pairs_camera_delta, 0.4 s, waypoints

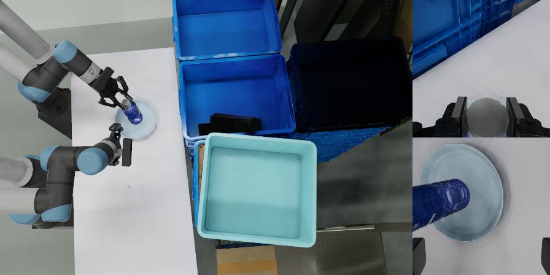R -319 13 1263, 4 -20 98, -9 97 21, 85. L -309 -135 1312, 60 55 58, -54 81 -21, 29. Camera 1435, 0 -26 -97

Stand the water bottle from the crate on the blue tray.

R: position x=+0 y=+0 z=+0 | L: position x=+0 y=+1 z=+4 rotation rx=-0.1 ry=-0.4 rz=+0.1 grip=+56
